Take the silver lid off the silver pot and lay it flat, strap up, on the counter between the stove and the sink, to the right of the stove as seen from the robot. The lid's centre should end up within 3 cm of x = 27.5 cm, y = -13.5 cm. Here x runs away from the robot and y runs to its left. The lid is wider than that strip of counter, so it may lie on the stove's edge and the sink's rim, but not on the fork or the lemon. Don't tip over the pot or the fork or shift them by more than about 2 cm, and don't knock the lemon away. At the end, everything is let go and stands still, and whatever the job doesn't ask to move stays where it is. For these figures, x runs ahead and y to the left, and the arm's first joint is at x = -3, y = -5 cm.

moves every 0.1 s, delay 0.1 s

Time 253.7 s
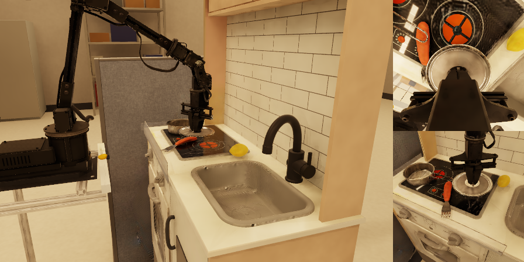C517 R500557430498600499422499563003

R506506472
R505513480
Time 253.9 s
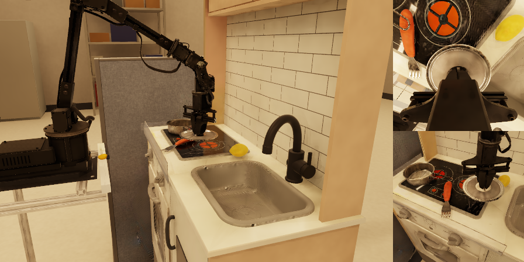C517 R501557423499600499423500563003

R504521484
R503522486
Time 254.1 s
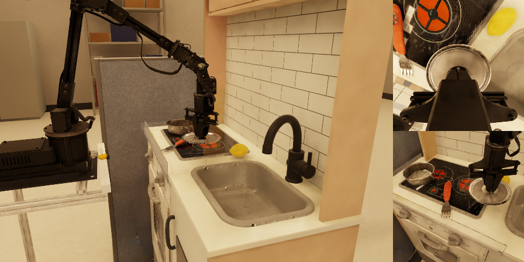C517 R503559420501600500423501564003

R501520486
R500517489
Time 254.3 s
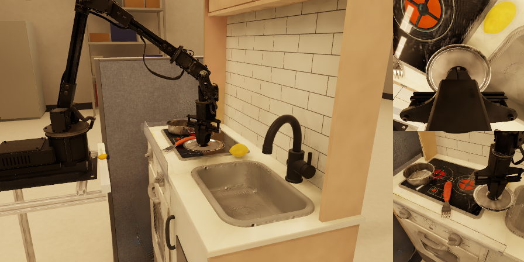C517 R504562417500600499423501564003

R499515492
R499512495
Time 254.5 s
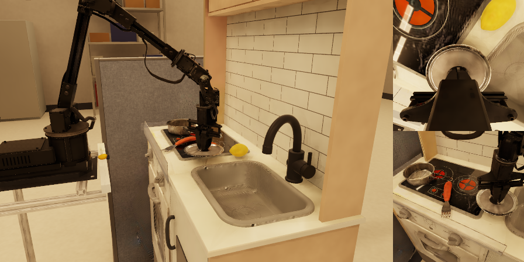C517 R504564416500600499423501564003

R499511497
R499511498
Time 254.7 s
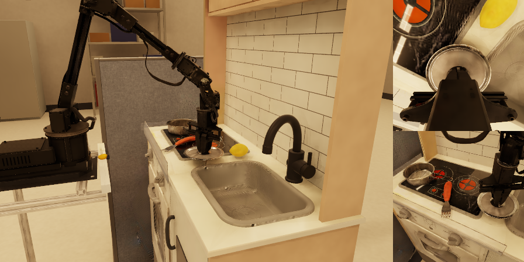C517 R504566415500600499423501564003

R498512499
R497513499
